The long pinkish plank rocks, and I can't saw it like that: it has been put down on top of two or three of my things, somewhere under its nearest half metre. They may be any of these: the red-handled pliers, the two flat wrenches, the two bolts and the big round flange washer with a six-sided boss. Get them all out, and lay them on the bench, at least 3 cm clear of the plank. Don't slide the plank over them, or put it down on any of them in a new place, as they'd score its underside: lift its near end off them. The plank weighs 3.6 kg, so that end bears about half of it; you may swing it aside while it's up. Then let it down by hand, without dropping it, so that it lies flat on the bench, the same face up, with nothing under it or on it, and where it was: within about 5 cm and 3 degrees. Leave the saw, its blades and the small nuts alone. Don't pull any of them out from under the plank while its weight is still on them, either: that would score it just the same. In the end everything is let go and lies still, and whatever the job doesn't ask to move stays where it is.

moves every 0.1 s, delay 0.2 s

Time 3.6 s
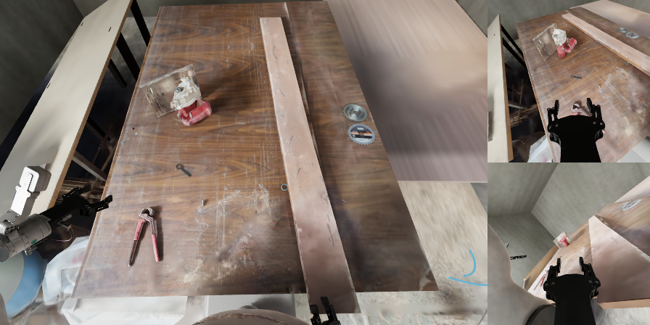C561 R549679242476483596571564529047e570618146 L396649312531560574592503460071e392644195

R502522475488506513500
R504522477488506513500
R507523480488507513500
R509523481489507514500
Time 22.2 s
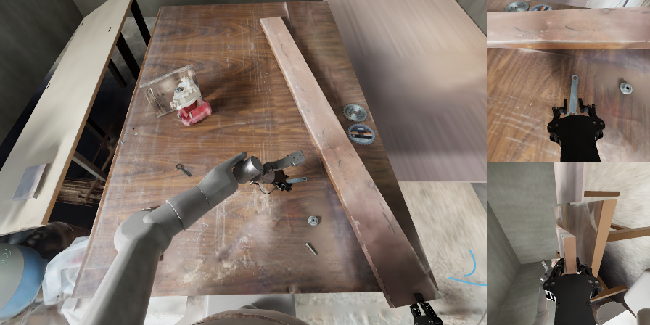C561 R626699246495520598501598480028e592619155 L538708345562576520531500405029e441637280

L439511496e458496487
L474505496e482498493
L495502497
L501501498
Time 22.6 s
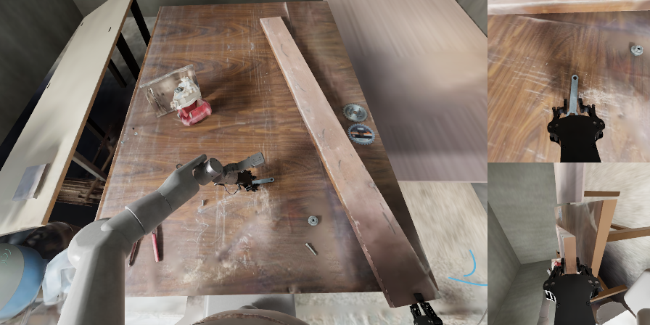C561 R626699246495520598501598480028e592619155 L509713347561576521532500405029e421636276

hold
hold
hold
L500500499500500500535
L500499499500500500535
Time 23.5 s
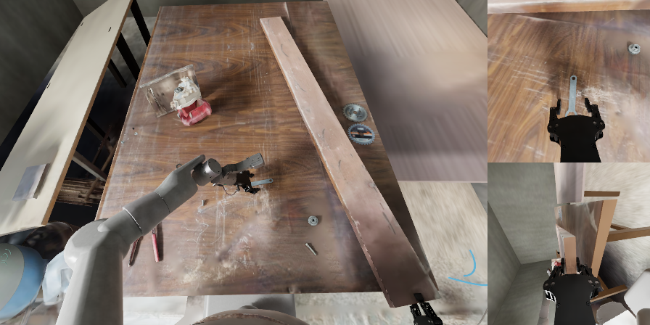C561 R626699246495520598501598480028e592619155 L509711346561577521532500405062e419635276

L496485500
L496484500
L496484500
L497488500
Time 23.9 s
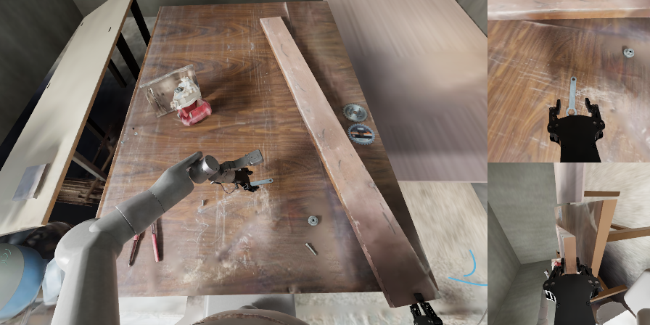C561 R626699246495520598501598480028e592619155 L508706345560577521532500405063e416634276

L498494501
hold
hold
hold
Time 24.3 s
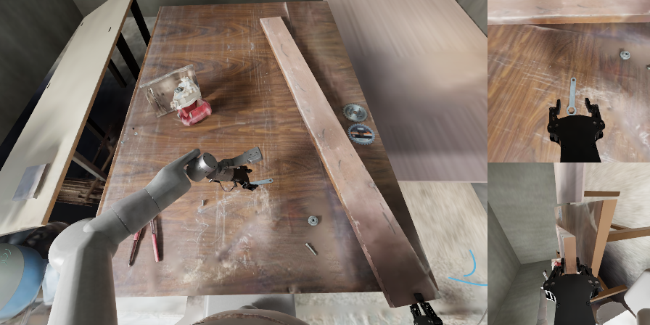C561 R626699246495520598501598480028e592619155 L507703345561577521532501405063e415632276

L514501495499501499500e506501503
L551503479499503499500e522505509
L593505454500507499500e542509515
L617503428500511499500e556510516
L612501415499513500500e560508512
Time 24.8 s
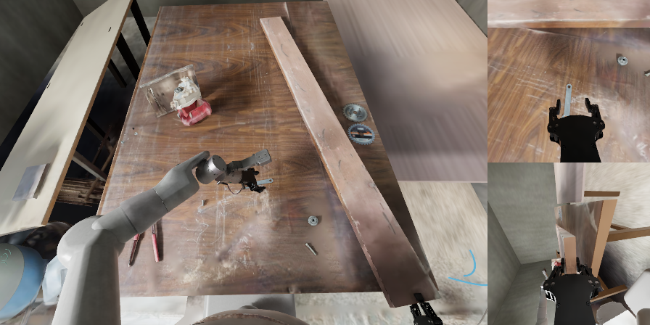C561 R626699246495520598501598480028e592619155 L519703341561576520531500405063e421633277

L590499419500512501500e553505507
L555498444501508501500e536503503
L522500474500504501500e515501501
L504501494
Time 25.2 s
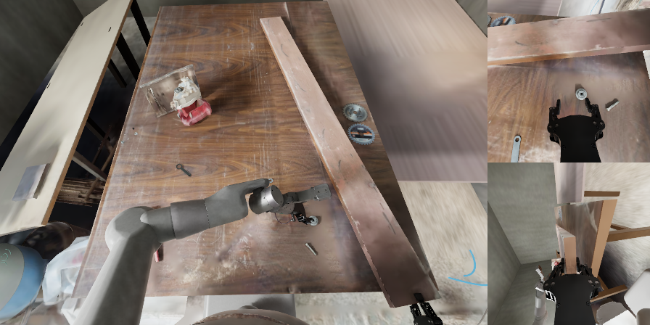C561 R626699246495520598501598480028e592619155 L558703311564576511517500402063e441636281

hold
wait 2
L504512500e506505498
L511534502e518512494
L512540500e521514492
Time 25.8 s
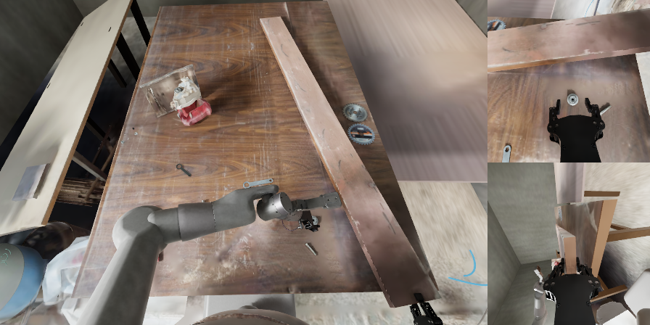C561 R626699246495520598501598480028e592619155 L561704307563577510515500401063e445636281

L506524498e511508495
L501506499
hold
hold
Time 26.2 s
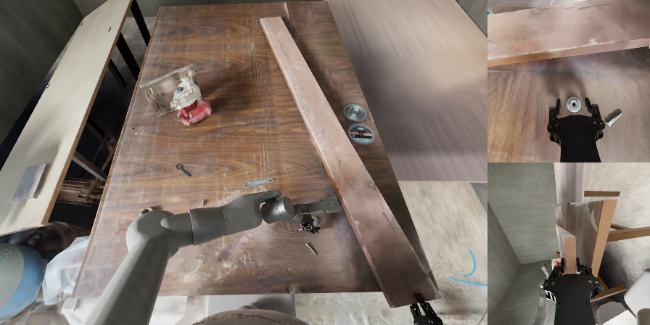C561 R626699246495520598501598480028e592619155 L564714307563577510515500401063e450640279

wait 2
L500500500500500499460
L501500500500500500460
L500501500500500500460
L500501500500500500465
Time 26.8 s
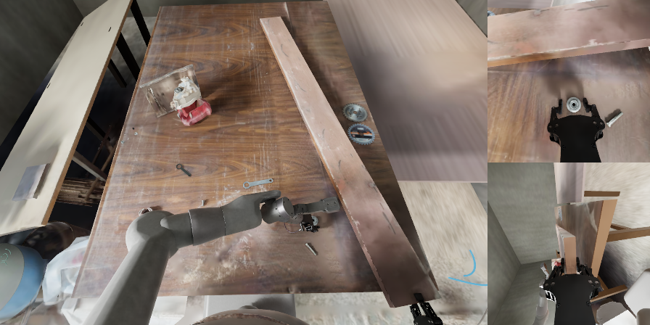C561 R626699246495520598501598480028e592619155 L564714307564577510515500401044e450640279

L500501500500500500465
L500500500500500500465
L500502500
L500503500
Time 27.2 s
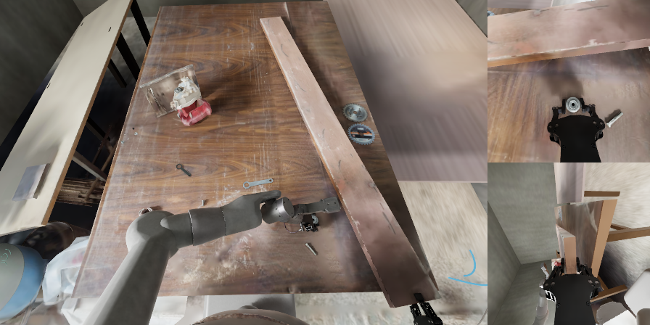C561 R626699246495520598501598480028e592619155 L565714307564576510515500401036e450640279

L499503500
L499503499
L499497499
L499491499
L499485500
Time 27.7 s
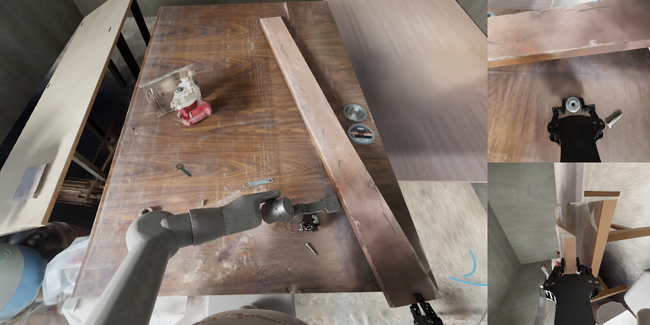C561 R626699246495520598501598480028e592619155 L565714307564576510515500401036e450640279

L500483502
L500484502
L501485501
L501491501
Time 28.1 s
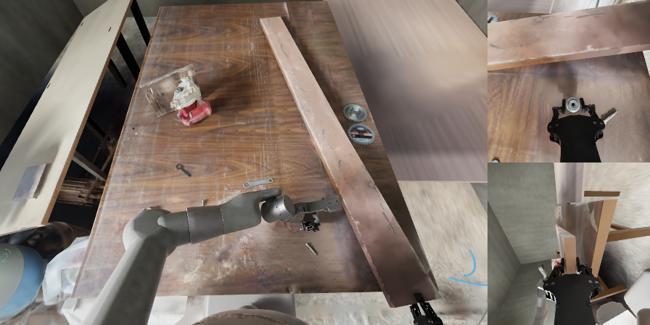C561 R626699246495520598501598480028e592619155 L564709307563577510515500401036e449638280

L500496501
hold
hold
hold
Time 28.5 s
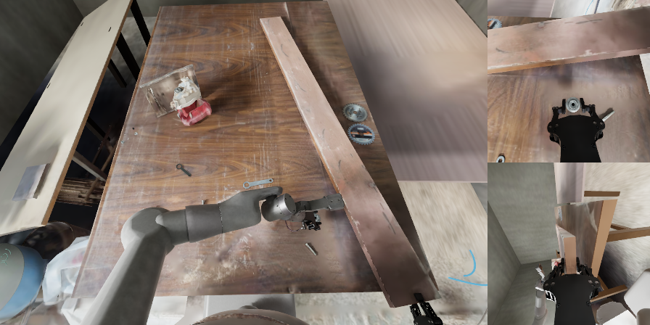C561 R626699246495520598501598480028e592619155 L564707307564577510515500401036e447637281

L492501503e493500500
L470507508e475499499
L444514511e453498496
L426518510e439495492
L423516503e437492487
L433511498e446491485
